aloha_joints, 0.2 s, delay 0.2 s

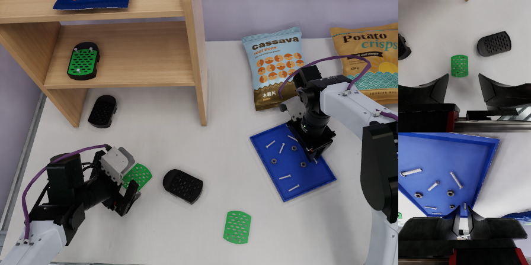R joints 13 123 87 -55 0 -16, 350 -233 18, -2 0 -100, 48 -88 0, 18. L joints 1 60 21 -7 30 32, 253 243 60, 61 -48 -63, -65 -76 -5, 78. Camera -14 -12 852, 46 9 -88, 4 -100 -8
[0.021, 1.055, 0.358, -0.130, 0.516, 0.552, 0.89, 0.229, 2.148, 1.519, -0.967, -0.001, -0.274, 0.20]

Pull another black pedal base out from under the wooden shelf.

[0.025, 1.103, 0.291, 0.053, 0.441, 0.495, 0.88, 0.229, 2.148, 1.519, -0.967, -0.001, -0.274, 0.21]
